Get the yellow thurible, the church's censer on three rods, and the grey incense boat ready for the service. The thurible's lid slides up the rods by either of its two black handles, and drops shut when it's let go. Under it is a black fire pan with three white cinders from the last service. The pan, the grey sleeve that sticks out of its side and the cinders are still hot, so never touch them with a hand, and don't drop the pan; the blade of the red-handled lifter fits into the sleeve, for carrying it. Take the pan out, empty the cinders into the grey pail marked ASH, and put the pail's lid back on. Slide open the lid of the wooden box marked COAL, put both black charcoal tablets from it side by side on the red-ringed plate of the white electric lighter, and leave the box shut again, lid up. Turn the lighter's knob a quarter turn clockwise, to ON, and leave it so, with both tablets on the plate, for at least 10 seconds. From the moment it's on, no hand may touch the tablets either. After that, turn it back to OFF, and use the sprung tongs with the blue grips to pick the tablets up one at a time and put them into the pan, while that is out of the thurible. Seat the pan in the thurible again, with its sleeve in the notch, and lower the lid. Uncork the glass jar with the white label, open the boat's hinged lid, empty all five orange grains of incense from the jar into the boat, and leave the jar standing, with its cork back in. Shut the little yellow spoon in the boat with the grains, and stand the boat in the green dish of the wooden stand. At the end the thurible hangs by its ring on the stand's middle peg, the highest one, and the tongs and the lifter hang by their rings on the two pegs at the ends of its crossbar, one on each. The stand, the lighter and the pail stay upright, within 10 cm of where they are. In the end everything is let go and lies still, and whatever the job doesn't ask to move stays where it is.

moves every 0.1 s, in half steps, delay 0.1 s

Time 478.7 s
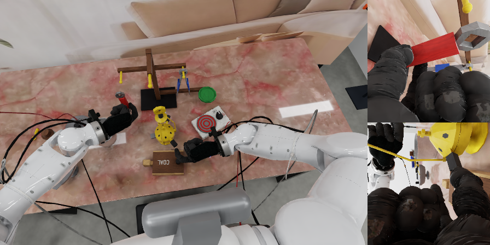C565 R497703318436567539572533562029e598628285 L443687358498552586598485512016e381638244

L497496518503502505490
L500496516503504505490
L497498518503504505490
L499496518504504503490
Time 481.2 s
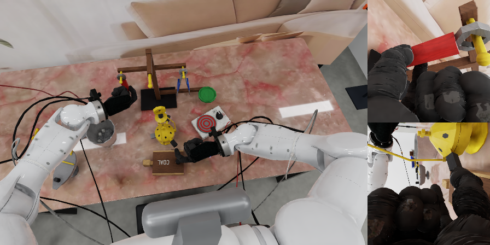C565 R497703318436567539572533562029e598628285 L442687377498549587599490508016e391640260

hold
hold
L500500500502500500525
L500500500502500500525
L498500500500500500517
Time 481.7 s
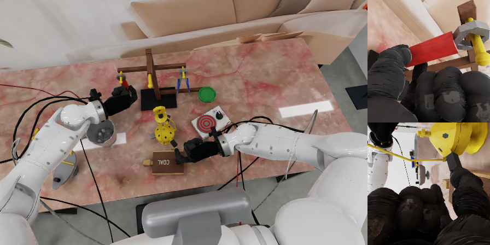C565 R497703318436567539572533562030e598628285 L442686377498548588599490507034e391640260

hold
L501502480
L502500462
L503504456
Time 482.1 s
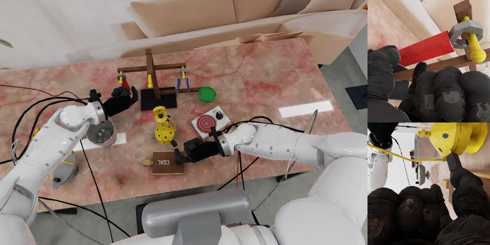C565 R497703318436567539572533562030e598628285 L442686373498548588599490507036e389639257

L502506472
L501504478
L499500478
L499500478
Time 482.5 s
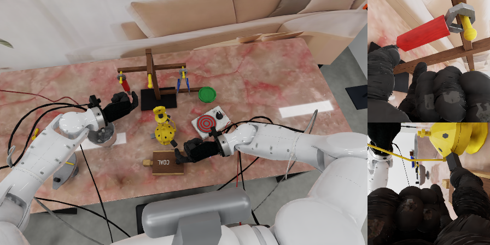C565 R497703318436567539572533562030e598628285 L443685369499548588599490507036e386639253

L501500482
L500502484
L500502484
L499502484
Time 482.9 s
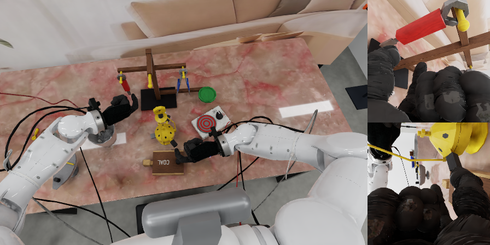C565 R497703318436567539572533562030e598628285 L443685366499548588599490507036e384638251

L498502486
L499502492
L499504496
L498504498
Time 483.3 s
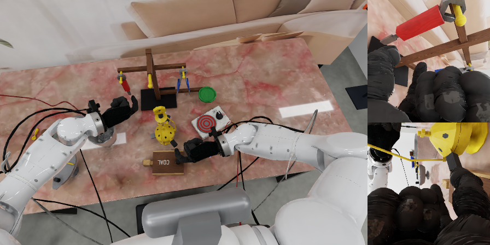C565 R497703318436567539572533562030e598628285 L443685364499548588599490507036e383638249

L498504498
L498504500
L498504500
L498504498
L498504498
L498504500
L498504500
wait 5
R498494502485504506500 L475506494495488495500
R497488506472506512500 L449512490490478488500
R497488508470506513500 L435514486488474484500
R496488510470506513500 L431514485488472484500
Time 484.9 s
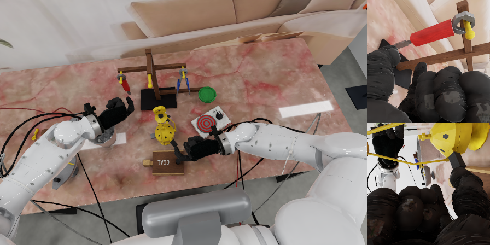C565 R496701319432568528571550550030e597630285 L433687362490555583595482524036e381637245

R497492506480504509500 L457510489493482491500
R495492505480504509500 L457510489493482491500
R495488505472506514500 L443510489490474484500
R497494504482504509500 L455508491493482491500
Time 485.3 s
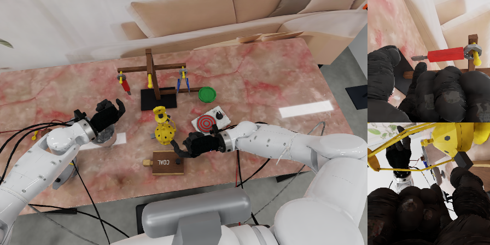C565 R496699321428566520568563538030e595632285 L422690360482561577589476540036e379637240

R497494504481504507500 L461508490493484491500
R495486507470506513500 L449508490490476484500
R495484507467506515500 L439514489486470484500
R495488505467506515500 L443514487486470484500
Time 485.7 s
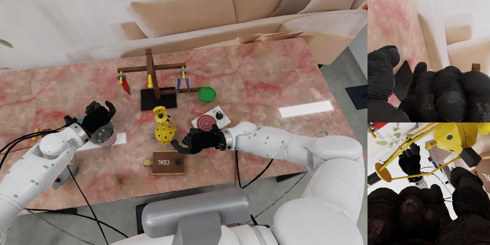C565 R495696322423563511564573523030e594634285 L413692359477569569578471555036e378636237

R495486507467508515500 L449512488488470484500
R493486507467508515500 L451512488488470484500
R493484505467506515500 L457512489489472482500
R495486505467506515500 L457512491489472482500
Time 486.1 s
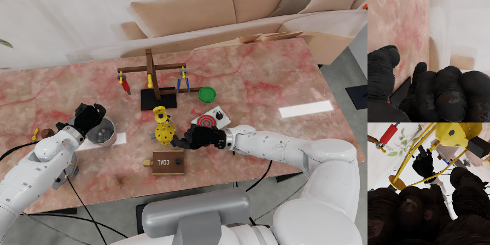C565 R494693324417556500556583500030e593637283 L403696356473578556560468573036e377635234

R495486507467508517500 L459512492488470484500
R495486507467508517500e497522481 L461512492488470484500
R495484505467506515500e499520480 L465512492489472482500
R497484508465508515500 L466512495489470482500
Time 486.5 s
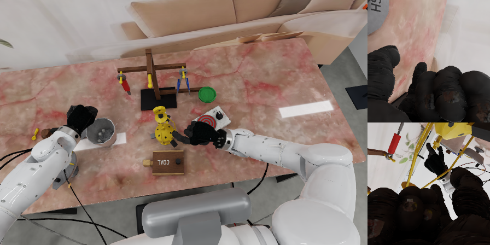C565 R494689326410544492544585473030e592641281 L393700354472587540534470589036e377636232

R495484507465508517500 L470512495488470484500
R495484505467506517500 L474510496488472484500
R493484505467506515500 L478510497489472482500
R493482505467508515500 L478510497489470482500e514520502
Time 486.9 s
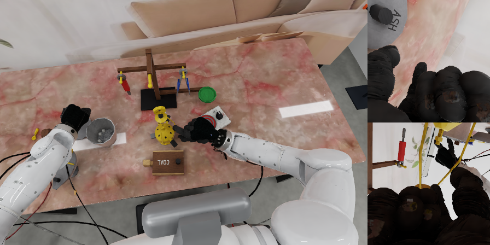C565 R493686328406532488534581452030e592643278 L388703353476593528513475596036e378638233

R495482503467508515505e506514475 L480512497489470482500e516522504
R495484503467506515505e506514473 L482512499489470482500
R497482508467508517500 L484512500489470482500
R497482508467508517500 L486508502489470482500
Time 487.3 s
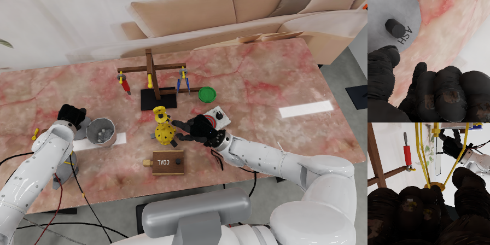C565 R492683330402518487522570432033e593644275 L385707351484598513489485598036e381642235

R495482505465506517500 L488506502491468482500
R495484503467506515500 L489506504491468482500
R495482503467508515500 L493508505490470484500
R495482505467508515500 L491506505490472484500
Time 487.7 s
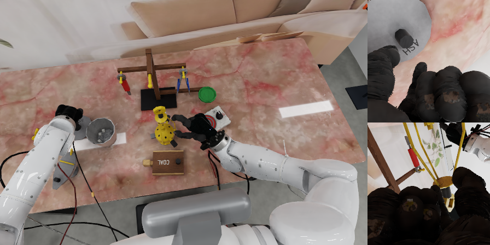C565 R491680332400502491509549413033e595644272 L383710350497600500463499593036e385645239

R495480503467506517500 L495502505496484489500
R495480505467506517500 L495494507500494498500
R495480505467506515500 L497494504
R495480505467506515500 L499494504
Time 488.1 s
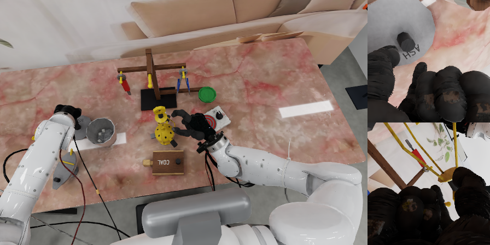C565 R491677334401490496501529404033e596644270 L382711350499600498459501591036e386646241

R498486502482504509500 L499496504
R498488502487504508500 L497496504
R499488506478506511500 L497496504
R495486503480504509500 L497496504
